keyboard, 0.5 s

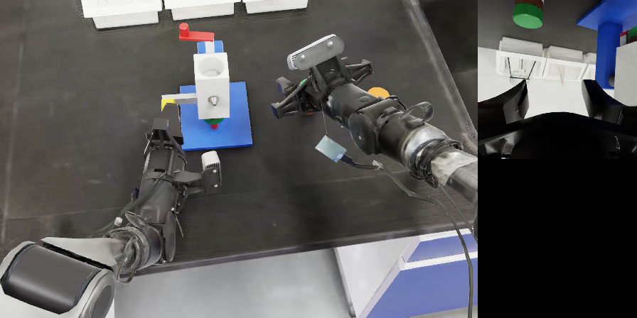R 104 665 574, -36 47 80, -89 8 -45, 58. L -108 692 514, 8 -1 100, 2 -100 -1, 20. Camera 819, 0 85 53, 100 0 0

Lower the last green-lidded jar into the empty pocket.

R> d31 f70 w3 k2 e5 j3 z7 L> x2
